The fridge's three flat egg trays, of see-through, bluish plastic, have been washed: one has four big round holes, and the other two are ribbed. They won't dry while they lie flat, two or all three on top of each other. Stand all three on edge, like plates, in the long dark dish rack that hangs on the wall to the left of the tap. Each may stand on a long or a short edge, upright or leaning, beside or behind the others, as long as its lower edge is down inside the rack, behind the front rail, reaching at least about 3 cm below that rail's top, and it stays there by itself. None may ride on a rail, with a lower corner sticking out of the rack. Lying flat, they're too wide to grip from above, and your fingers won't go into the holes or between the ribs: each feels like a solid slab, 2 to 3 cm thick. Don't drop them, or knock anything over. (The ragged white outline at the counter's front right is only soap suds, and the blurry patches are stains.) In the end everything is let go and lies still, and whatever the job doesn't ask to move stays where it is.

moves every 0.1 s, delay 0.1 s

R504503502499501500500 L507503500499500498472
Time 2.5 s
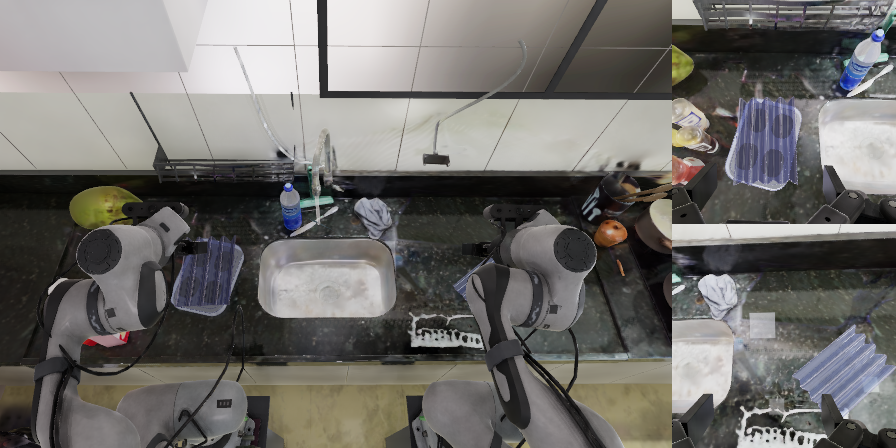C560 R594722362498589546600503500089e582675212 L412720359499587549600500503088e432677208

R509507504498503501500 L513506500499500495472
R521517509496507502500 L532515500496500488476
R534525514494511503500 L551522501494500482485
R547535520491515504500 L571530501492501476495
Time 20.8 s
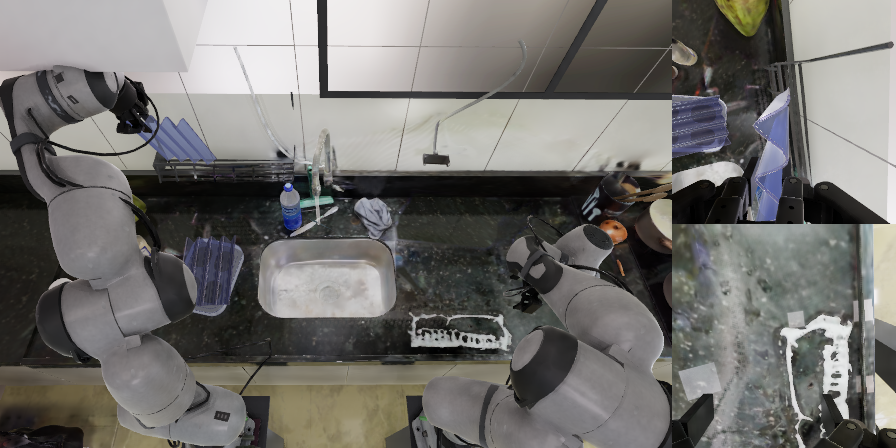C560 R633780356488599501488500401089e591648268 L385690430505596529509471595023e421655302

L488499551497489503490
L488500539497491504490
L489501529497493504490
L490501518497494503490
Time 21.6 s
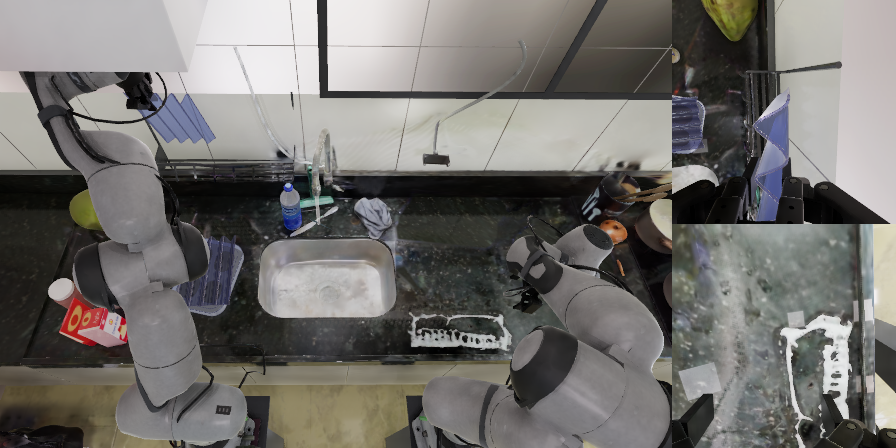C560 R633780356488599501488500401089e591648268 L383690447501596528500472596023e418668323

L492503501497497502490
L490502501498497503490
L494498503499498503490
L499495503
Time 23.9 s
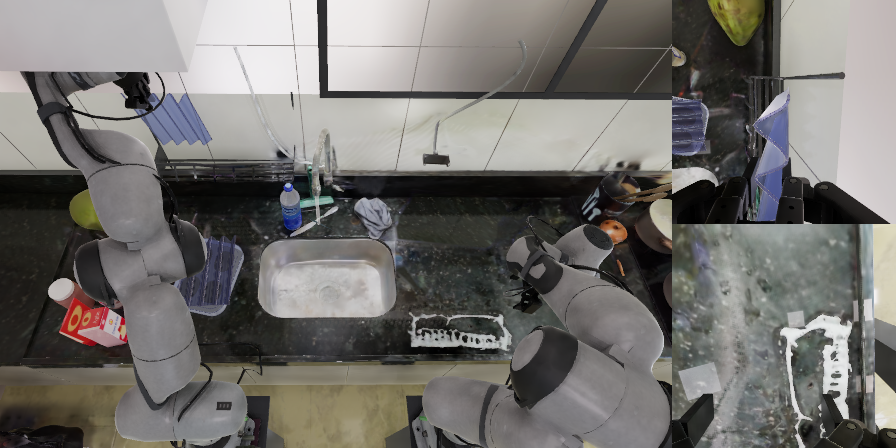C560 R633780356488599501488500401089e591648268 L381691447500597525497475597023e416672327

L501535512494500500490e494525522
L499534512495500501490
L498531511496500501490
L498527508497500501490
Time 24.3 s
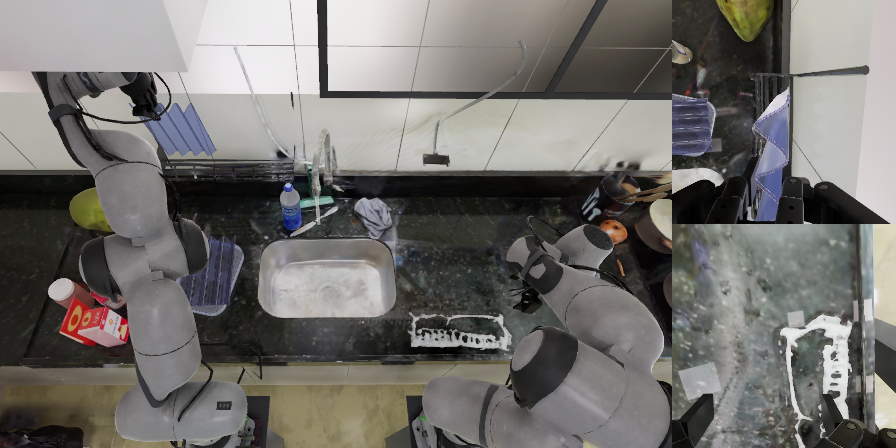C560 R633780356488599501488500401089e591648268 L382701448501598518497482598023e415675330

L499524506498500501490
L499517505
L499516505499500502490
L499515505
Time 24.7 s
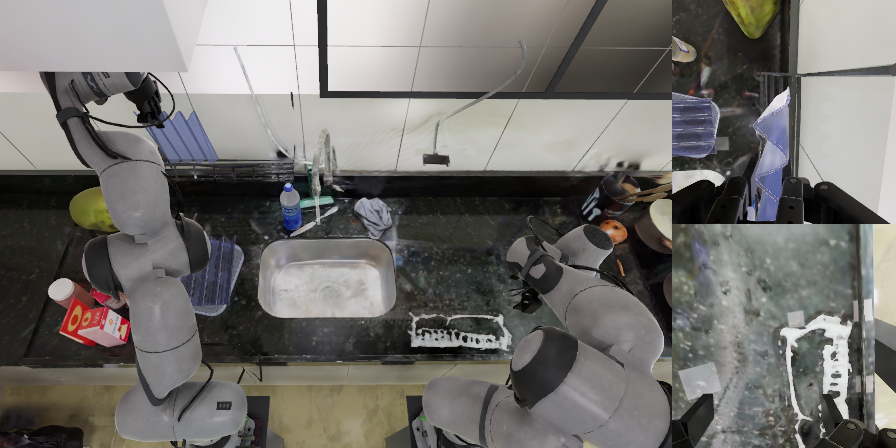C560 R633780356488599501488500401089e591648268 L381708448501599514497486599023e416676331

L499515505
L499511505
L499509503500501502490e504498499
L499507502e503498498
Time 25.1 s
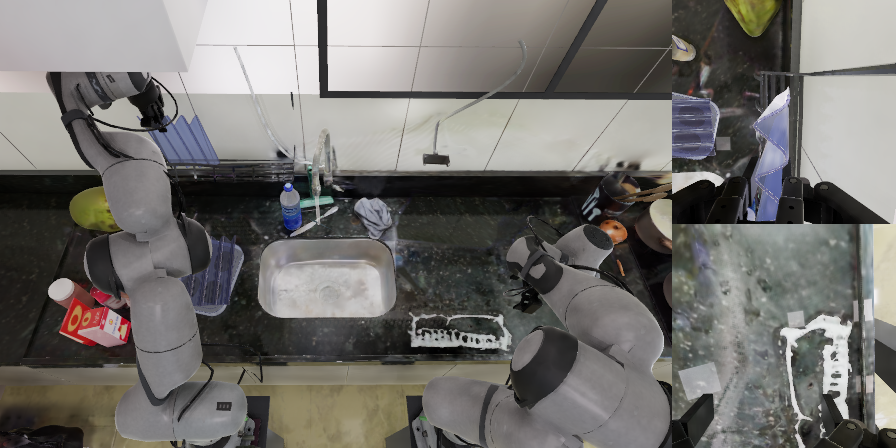C560 R633780356488599501488500401089e591648268 L382713449502599513496487599023e416676331

L498507502
L498508502500501502490
L499509502
L499506502
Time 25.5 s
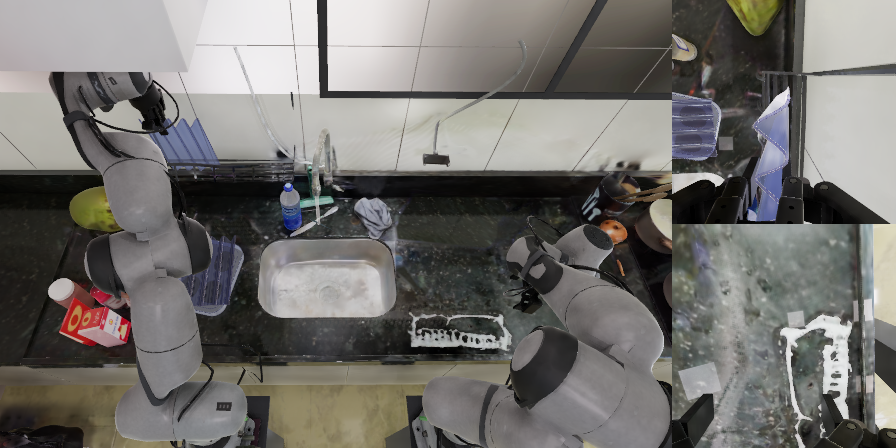C560 R633780356488599501488500401089e591648268 L381715449502599512497488599023e416676331

L499503503
L499500502
L499498502
L499498502
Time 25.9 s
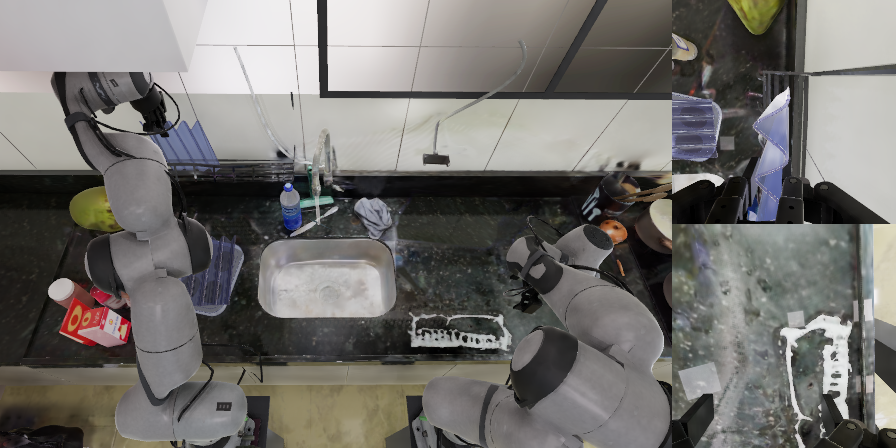C560 R633780356488599501488500401089e591648268 L381717449502599511497489599023e417676331

L499498503
L500499502
hold
hold
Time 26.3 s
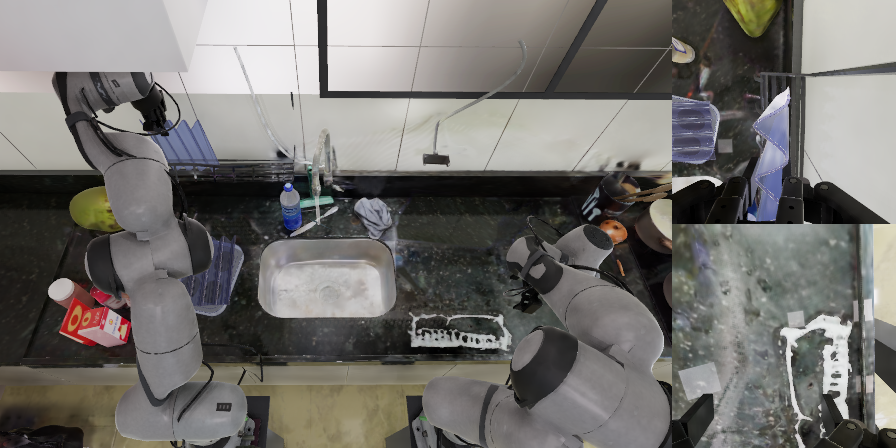C560 R633780356488599501488500401089e591648268 L381717449501599512498488599023e417676331

hold
hold
hold
hold
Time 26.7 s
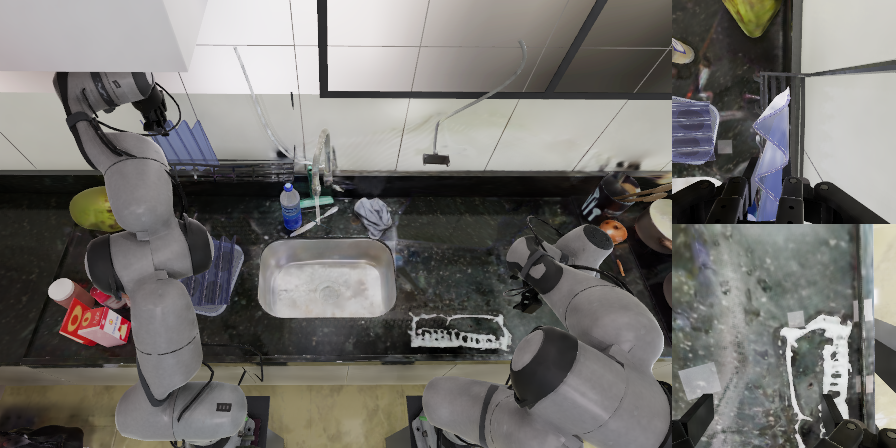C560 R633780356488599501488500401089e591648268 L381717449500599512498488599023e417675330

hold
hold
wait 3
L500500498500500500523
L500500496500500500523
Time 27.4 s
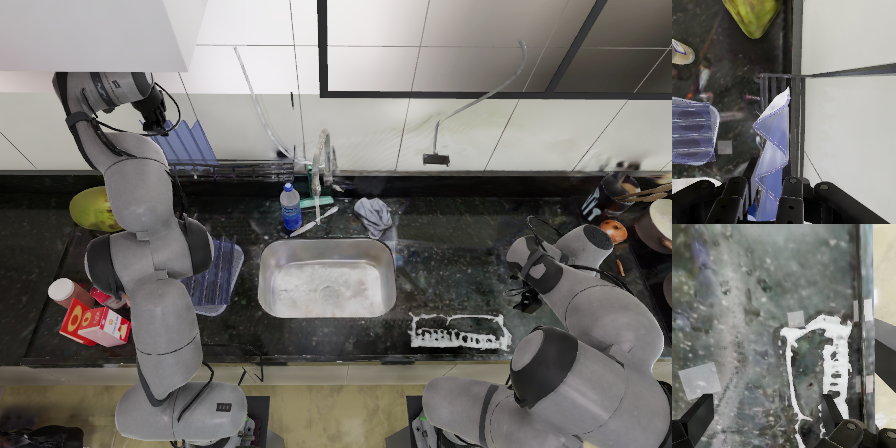C560 R633780356488599501488500401089e591648268 L381717449500599512498488599023e418675330

L500500496500500500523
L501500496499500500515
L501497496499500500505
L500493496
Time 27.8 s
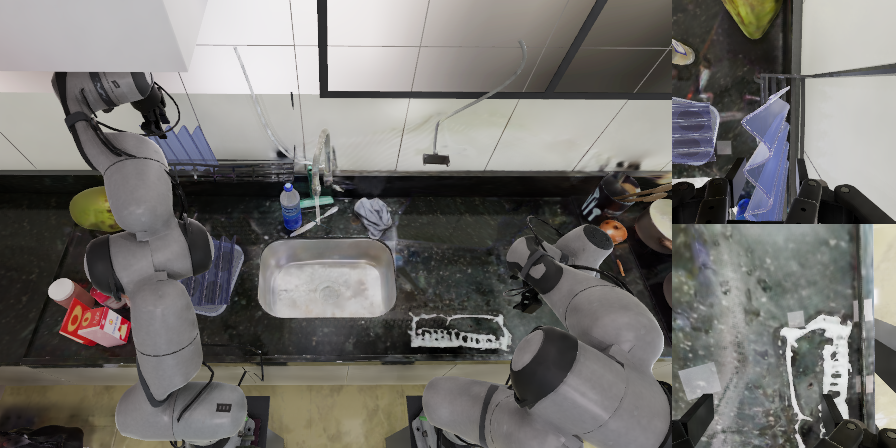C560 R633780356488599501488500401089e591648268 L381716449500599513498487599046e418674330

L500480494
L500469492
L499464482
L496465475
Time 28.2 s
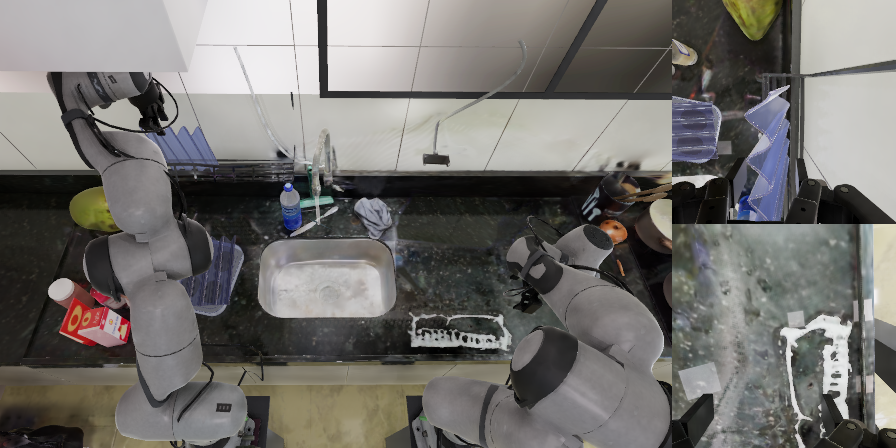C560 R633780356488599501488500401089e591648268 L382710447499599513498486599045e418673329

L493479460497501500500
L494491460497501499500
L496501444496503499500
L497520439496503500500
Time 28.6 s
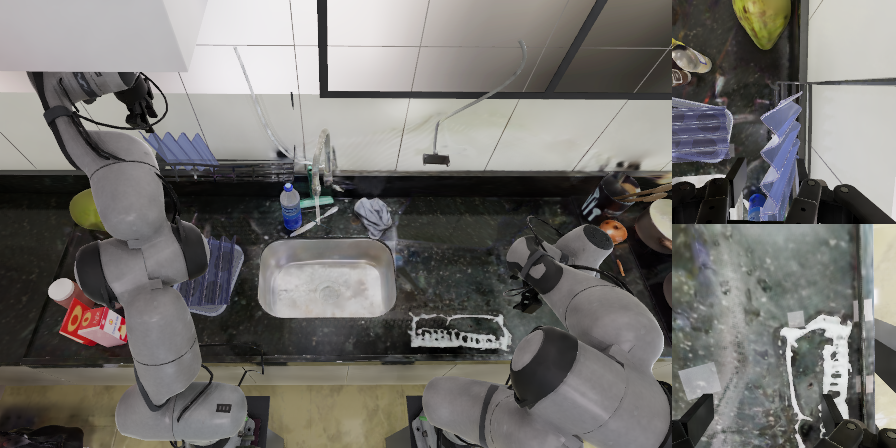C560 R633780356488599501488500401089e591648268 L379702439498599513499487599045e418668323

L498537433496504501500
L500559437495505502500
L501576442495505504500
L501587449495505505500
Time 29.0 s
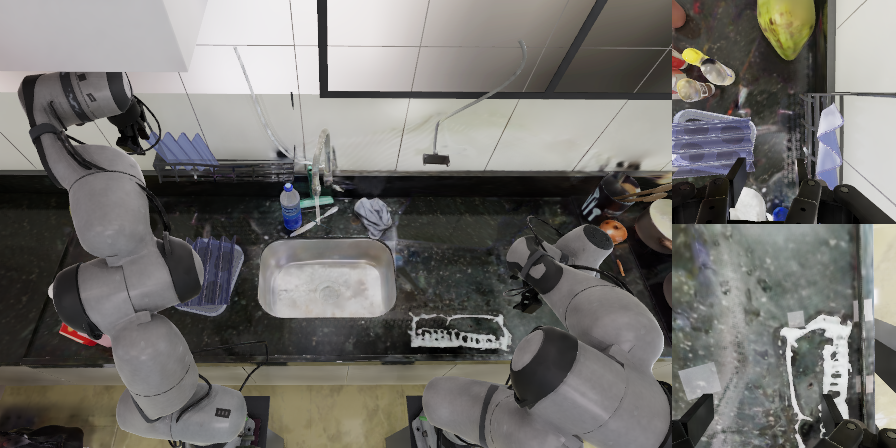C560 R633780356488599501488500401089e591648268 L375710424494599509502491600045e421657308

L501590454495504506500
L500587459496504507500
L498583462497503507500
L498576471498501506500
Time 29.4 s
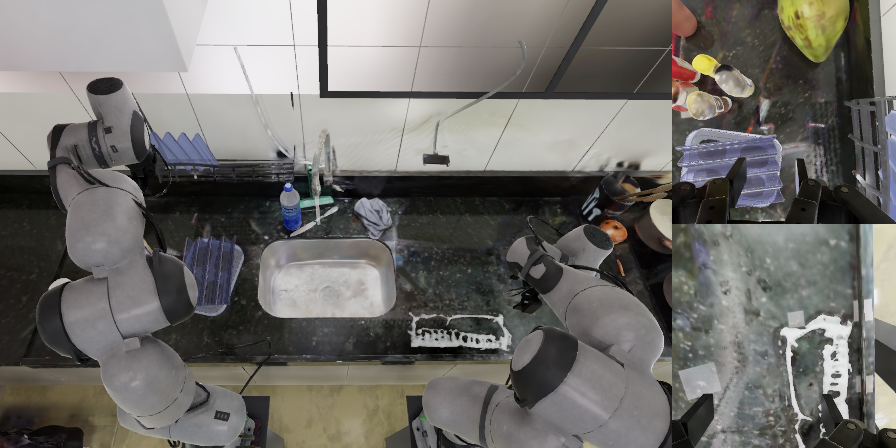C560 R633780356488599501488500401089e591648268 L373737412487599503508498600045e422653299

L497572478499500505500
L496567487501499504500
L495565494501499504500
L492566499501498504500
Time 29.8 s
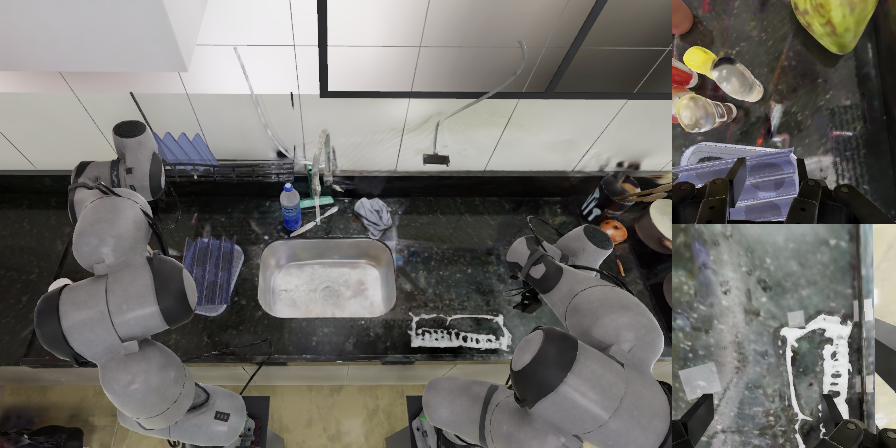C560 R633780356488599501488500401089e591648268 L373760405482598502512500599045e422653298

L489567502501498504500
L487567503501497504500
L486567504501497504500
L486559504500497503500
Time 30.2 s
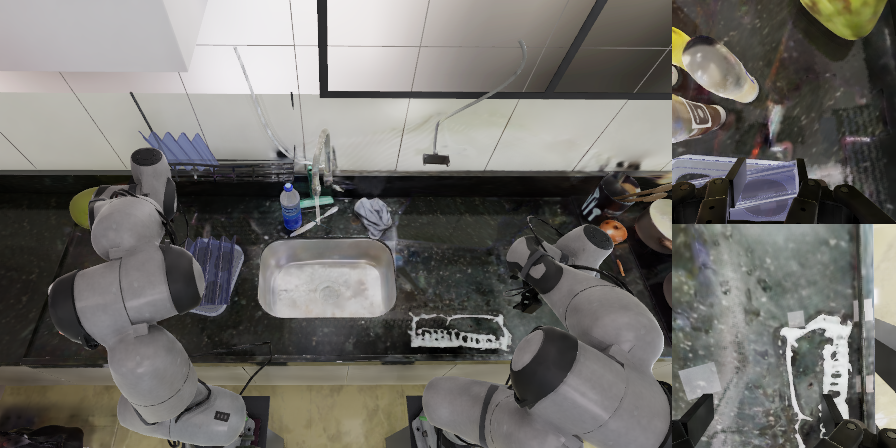C560 R633780356488599501488500401089e591648268 L372779404479598503515500599045e423656305

L487552505500497503500
L489538506501496502500
L491528507501495500500
L493517506501495499500
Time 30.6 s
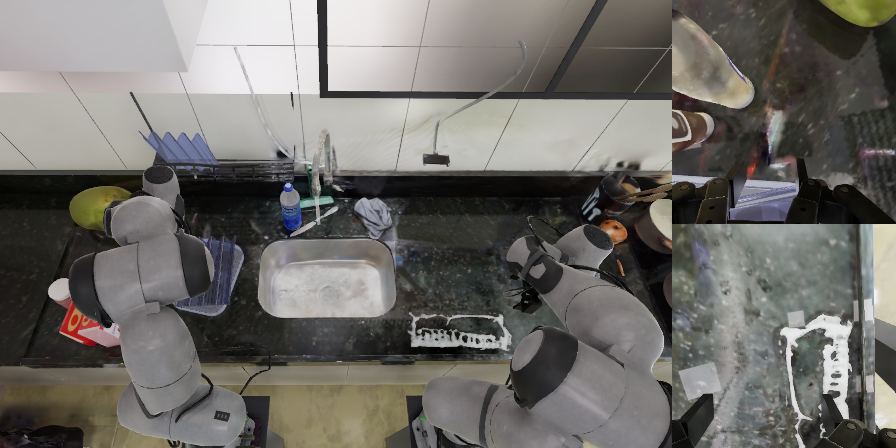C560 R633780356488599501488500401089e591648268 L370794404475597503516501599045e424661314

L495509506501495499500
L496504507502495499500
L496503507502495499500
L496503506501495499500
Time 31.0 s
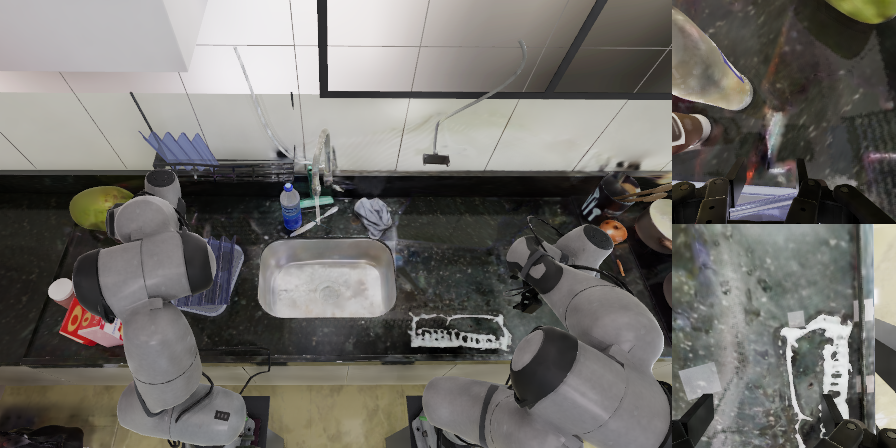C560 R633780356488599501488500401089e591648268 L369796404475597503516501599045e424662316

L496504505501495498500
L497504505501496499500
L497503505500497499500
L498502504
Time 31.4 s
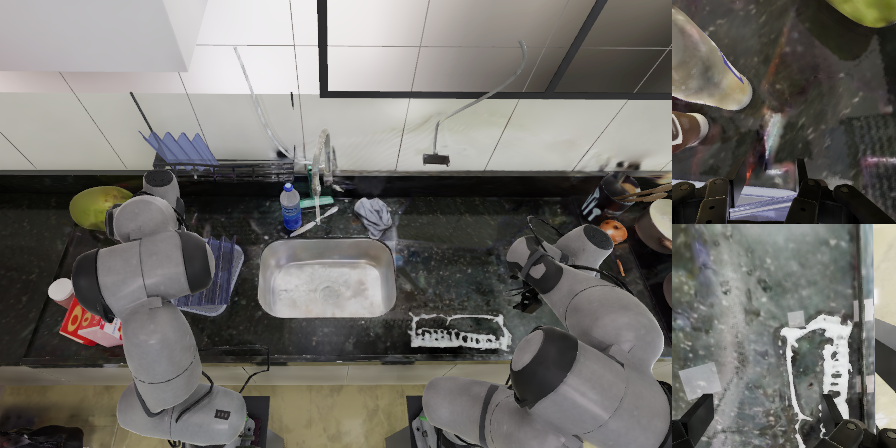C560 R633780356488599501488500401089e591648268 L369796405476597503513500599045e423662316

L500501503
hold
hold
L500499498
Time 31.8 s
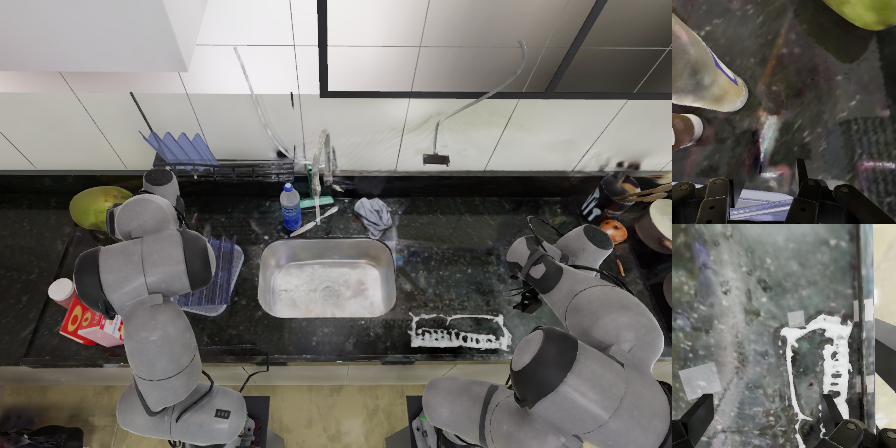C560 R633780356488599501488500401089e591648268 L368797406476597503512500599045e423663318

L500499497
L500499497
L500499497
L500499498
L500499498
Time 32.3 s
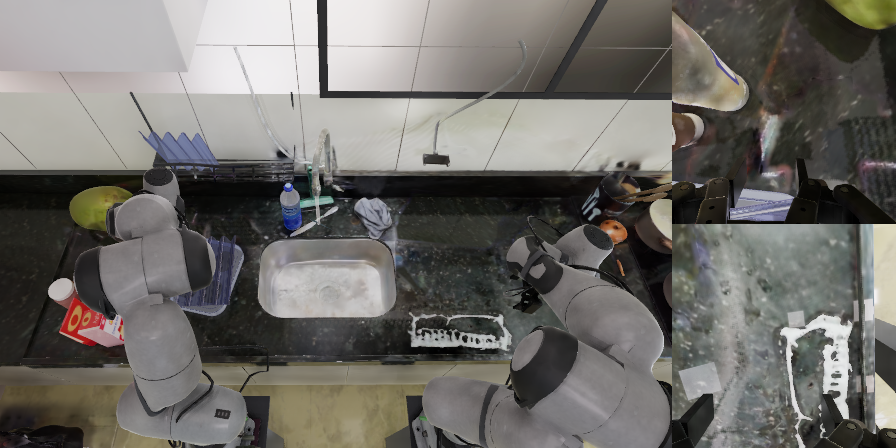C560 R633780356488599501488500401089e591648268 L368797406476597503512500599045e423663318

L500498499
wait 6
L499514499
L498529498500502500500
L498534498
L501542499501504500500
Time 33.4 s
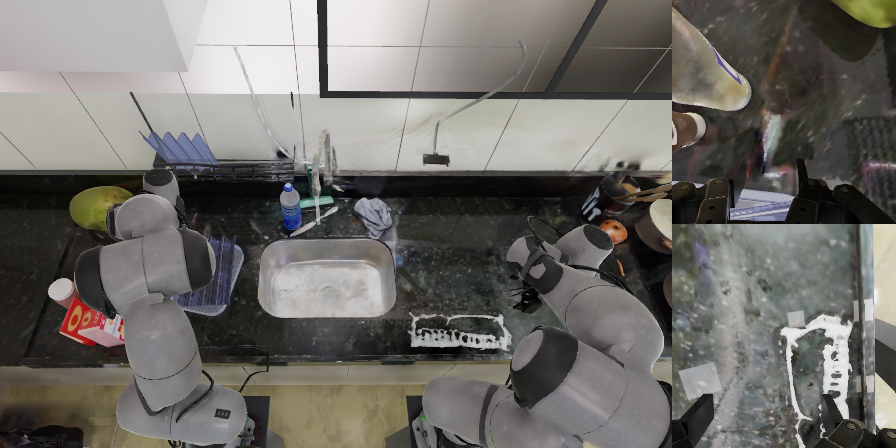C560 R633780356488599501488500401089e591648268 L368799405476597501511501599045e423664319

L504545500502505500500
L512539499502506499500
L518531497502507498500
L525521496501508497500
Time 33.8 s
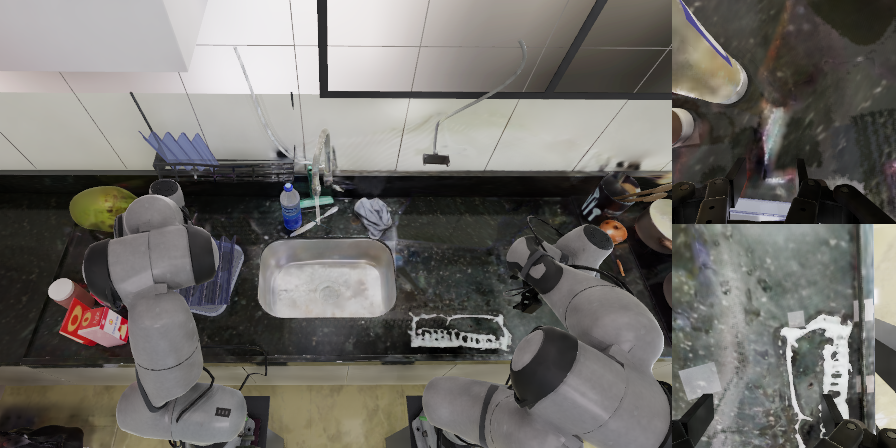C560 R633780356488599501488500401089e591648268 L370809403477597501515502599045e423668323

L530513496501509495500
L536509500501513493500
L542507504500517491500
L546505505499520489500
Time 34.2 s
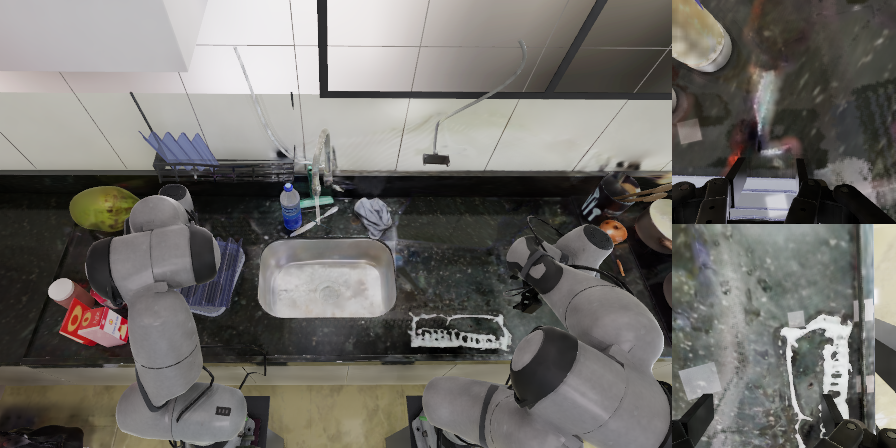C560 R633780356488599501488500401089e591648268 L379813403482598502524503597045e423668324

L549504505498522489500
L536504501498516491500
L537504499497516493500
L540503499497518495500
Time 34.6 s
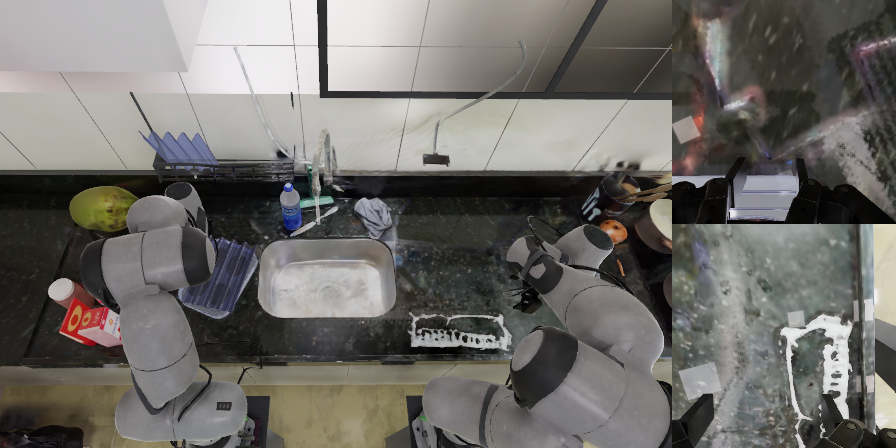C560 R633780356488599501488500401089e591648268 L392814406493600503541500591045e421668323

L532502498498515496500
L537502497499516497500
L540502495499518498500
L532502493499515499500
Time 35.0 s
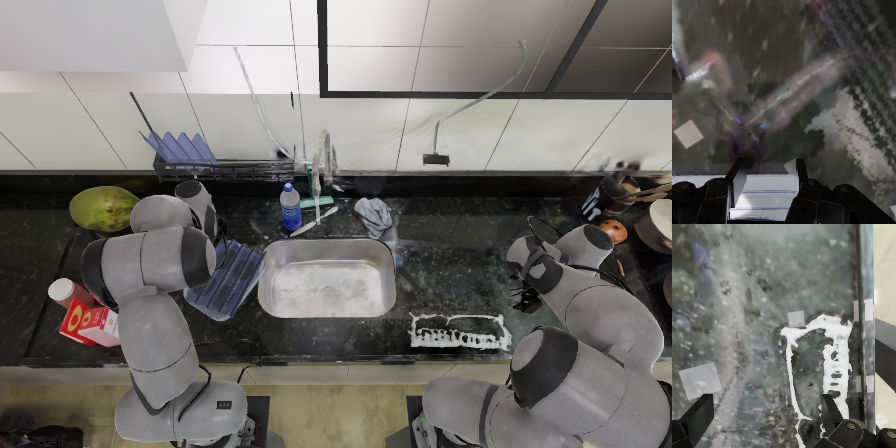C560 R633780356488599501488500401089e591648268 L402814407497600502555500583045e422667323

L536502489499516500500
L539502485499519501500
L531502485500516501500
L535502483500518501500
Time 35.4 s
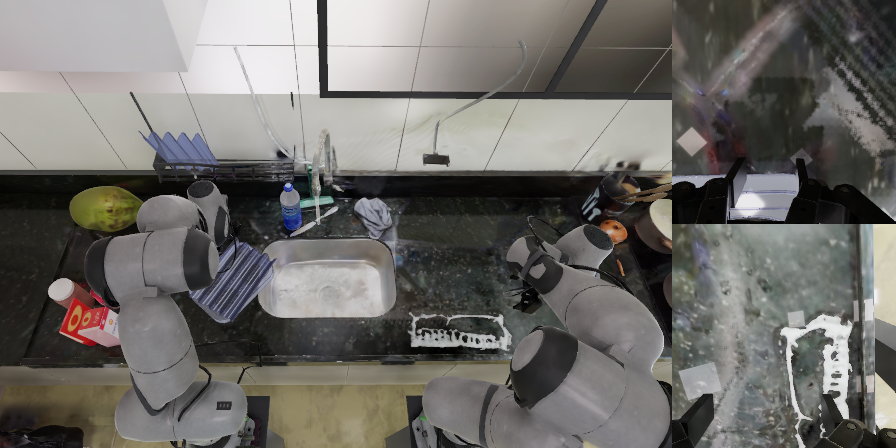C560 R633780356488599501488500401089e591648268 L413814406499600502567499574045e424667322

L536502481501519502500
L529502484501516502500
L529502483502516502500
L526502483502515502500
